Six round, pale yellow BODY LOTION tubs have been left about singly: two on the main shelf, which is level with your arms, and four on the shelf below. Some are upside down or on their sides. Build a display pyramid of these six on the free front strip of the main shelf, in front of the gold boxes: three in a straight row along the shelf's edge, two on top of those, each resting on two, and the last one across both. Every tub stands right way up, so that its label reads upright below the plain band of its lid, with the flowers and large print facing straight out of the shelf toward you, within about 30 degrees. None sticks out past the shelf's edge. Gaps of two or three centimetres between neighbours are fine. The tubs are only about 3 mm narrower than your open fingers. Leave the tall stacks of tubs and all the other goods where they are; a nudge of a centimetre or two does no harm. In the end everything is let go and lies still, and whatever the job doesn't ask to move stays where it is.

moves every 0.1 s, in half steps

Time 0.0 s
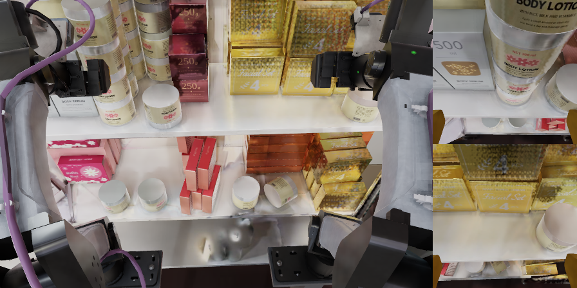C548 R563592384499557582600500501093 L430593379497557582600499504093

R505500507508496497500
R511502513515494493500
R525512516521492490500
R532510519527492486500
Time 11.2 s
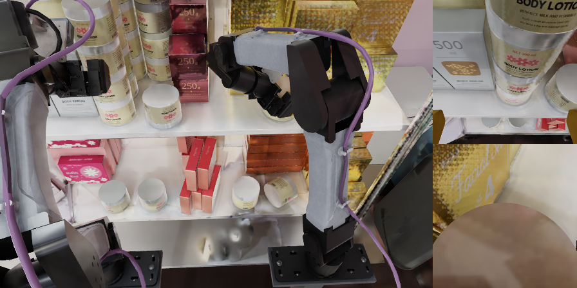C548 R544627408574556537541506409090 L430593379497557582600499504093

R522498482493500483490
R522498482493500483490
R522498482493500483490
R522498482493500483490
R520496482493500483490
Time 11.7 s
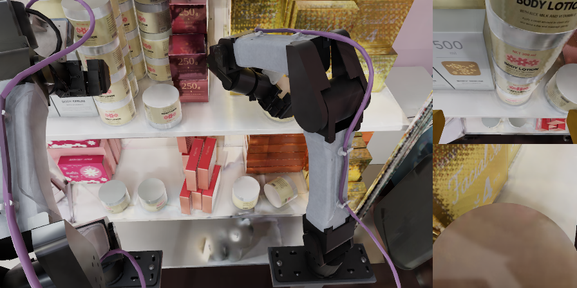C548 R545627408575554537542505409090 L430593379497557582600499504093

R515496485495500488490
R511494489495500492490
R509494491494500495490
R507494491
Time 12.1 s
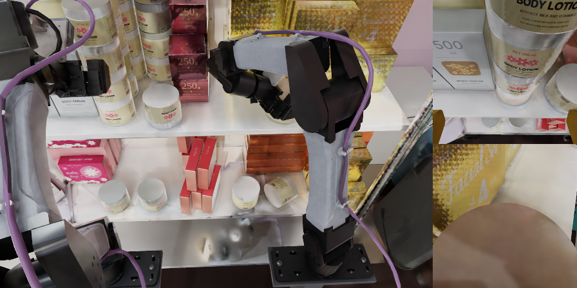C548 R546628407577552537542502409090 L430593379497557582600499504093

R507494493
R505494494
R502492498
R502492500
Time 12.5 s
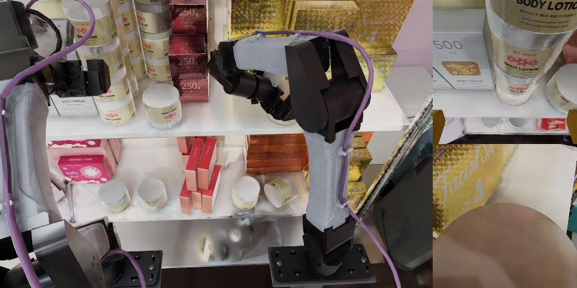C548 R546628406578552535542499409090 L430593379497557582600499504093

R502492500
R500492502
R500492502
R500492502
R500494502
R500494502
R500494502
R500494502
R498494502
R500494502
R500494502
R500494502504500500514
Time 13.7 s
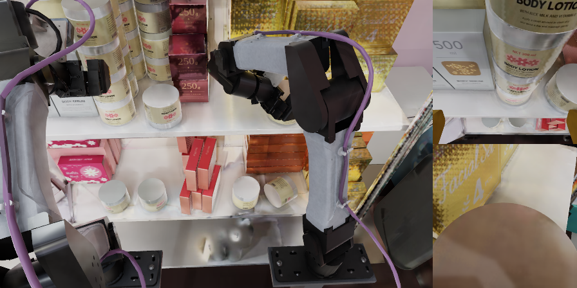C548 R546628406578552535542499409090 L430593379497557582600499504093

R498494502
R500494502
hold
R498514502
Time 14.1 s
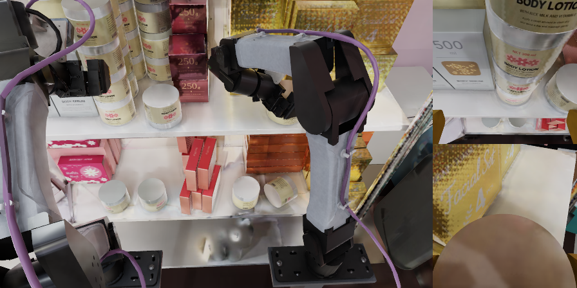C548 R547625406578550537542502409092 L430593379497557582600499504093

R496516502
R488506505492494503500
R481498508489490507500
R477480506487484507500
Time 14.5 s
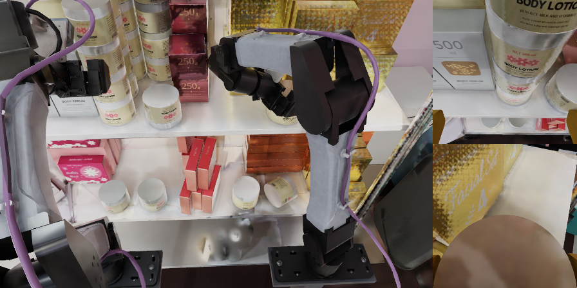C548 R546624406578551538544500410092 L430593379497557582600499504093

R476468502489482509500
R471458489491476507500
R464452479493472505500 L498500500
R455460468493468507500 L500500504504494500500
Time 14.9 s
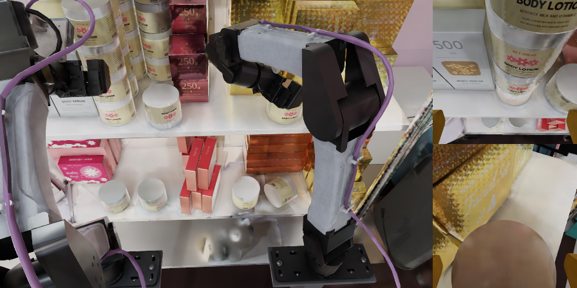C548 R543616405573552545553498415092 L430593379497557582600498504093

R451476460491466507500 L499502506508488501500
R460484448489462507500 L511512511512482497500
R469482443491460507500 L525514514518480496500
R479472440493458507500 L539516515523480494500
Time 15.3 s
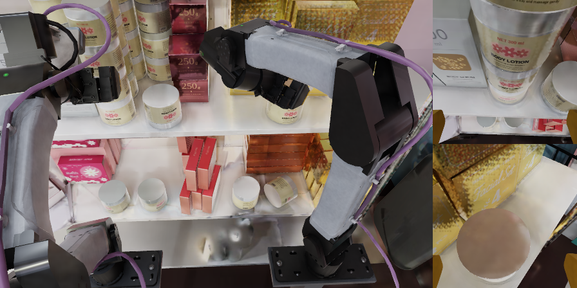C548 R539610396563554556567497426092 L435598380496557582600497507093

R485462442495456508500 L541516516525478492500
R487460447495454506500 L543518516527476490500
R486460453496454504500 L541520516529474487500
R483454462498454504500 L535518513529474487500
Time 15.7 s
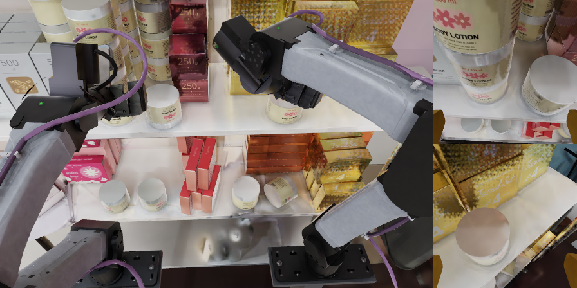C548 R541599386550553568581499441092 L446607380496552585599494508093

R482450472502456504500 L529512511529474485500
R482444480504456504500 L529510509527474484500
R481440486504456502500 L532514507527476484500
R479432492506456503500 L534522503525478486500
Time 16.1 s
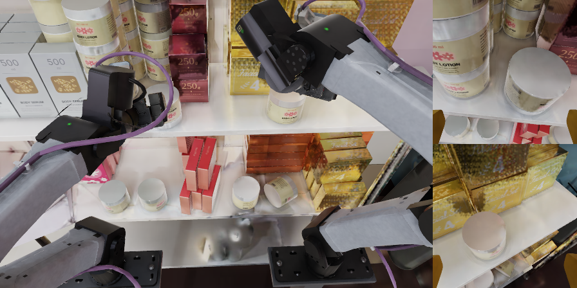C548 R543589380538551577590499456092 L455614380495547588599489511093

R478422496510456503500 L534528499523478486500
R478412500514458503500 L537526495523482486500
R482414500514460503500 L535524493521484486500
R479434506512468505500 L518510496519486488500
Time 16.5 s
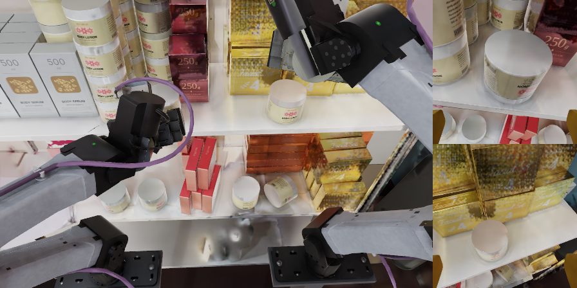C548 R544577377526547584596498471092 L463621378496542591598485511093

R479450508510474505500 L514508497513488491500
R479460510510478505500 L514508499510490495500
R481460512509482507500 L518512496508494497500
R485466511511488509500 L514514505504492500500
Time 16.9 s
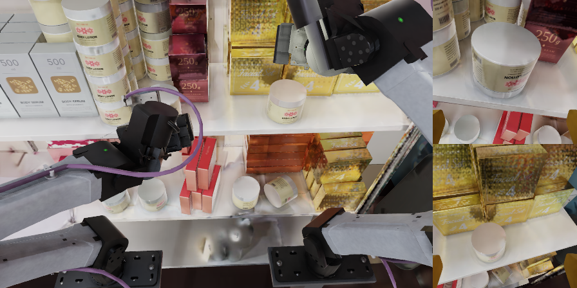C548 R545574377523546585597494477092 L467623377497540592598484510093

R485472511511492509500 L505508512502488502500
R485478511509494511500 L501502516502488502500
R485480513509494511500 L500494518502488500500
R485480513509496511500 L502482522504490498500
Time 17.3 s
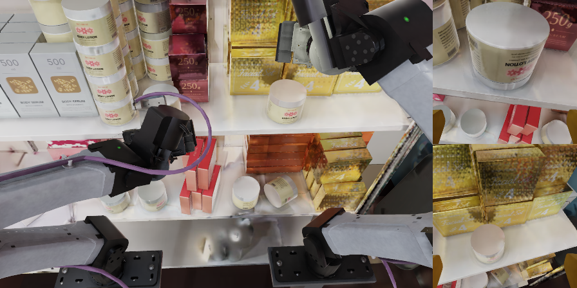C548 R546573376523546586597494477092 L468629378493545589599490513093

R485482513509496511500 L502472526506488497500
R487482513509496511500 L502470528506488497500
R487482511509496511500 L500472524508488497500
R485482511509496511500 L494472520508490497500
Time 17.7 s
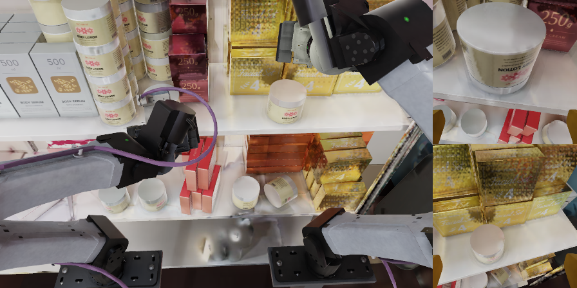C548 R546573376523546586597494477092 L469629380491546588599492514093

R485482511509496511500 L495472514510490495500
R485482511509496511500 L495472514510490495500
R485482511509496511500 L495472514510492495500
R485482511509496511500 L495472512510492495500
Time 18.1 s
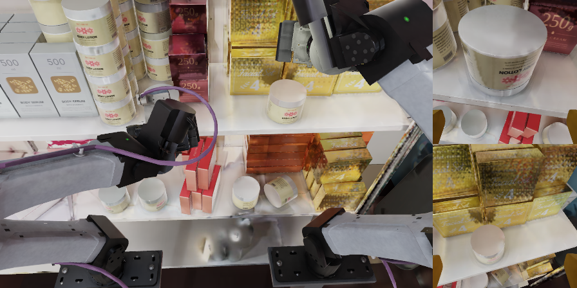C548 R546573377523545586597495477092 L469628381490545589598491516093

R487482511507496511500 L497476510508492495500
R487488509505496508500 L497484508506494497500
R492494505504496504500 L498492504
R493502505
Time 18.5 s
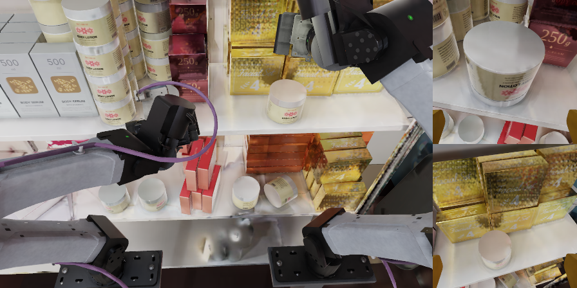C548 R544570378520543588598500478092 L469625382488542590598488518093

R496504502
R500508500
R500508500
R500508500
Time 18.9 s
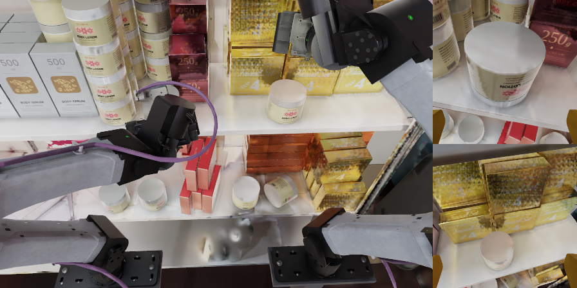C548 R544570378519543589598501479092 L469625382488542590598488518093

R502508500
R502508500
R502508500
R500506500
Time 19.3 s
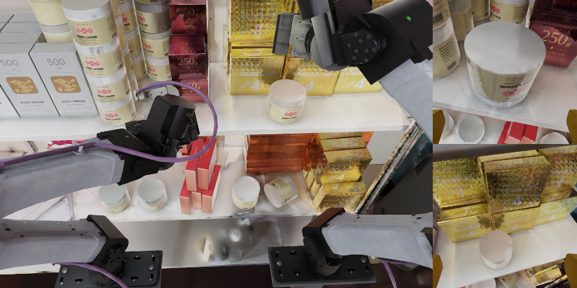C548 R544570378519543588598499479092 L469625382488542590598488518093

hold
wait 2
L501502514496496504500
L501500532493492505500
L500500546491490507500
